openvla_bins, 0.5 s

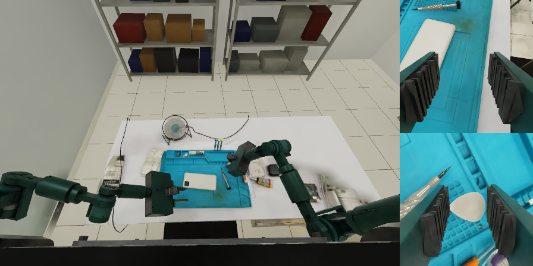R 154 161 852, -30 35 89, 45 -77 46, 31. L -68 260 689, 70 30 65, 17 81 -55, 40. Base. Camera 847, -1 -56 -83

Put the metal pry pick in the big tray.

120 115 134 139 140 171 87 128 128 128 128 128 128 127 128 128 128
